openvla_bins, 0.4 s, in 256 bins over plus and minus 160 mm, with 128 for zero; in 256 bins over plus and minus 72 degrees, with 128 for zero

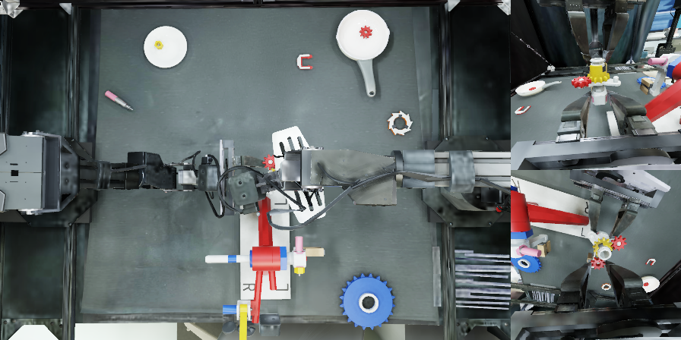R 76 12 668, 0 7 100, -27 -96 6, 27. L 39 14 728, 100 0 -2, 0 100 -6, 28. Camera 832, -1 -6 -100

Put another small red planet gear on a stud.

128 127 130 128 128 128 95 128 128 128 128 128 128 0
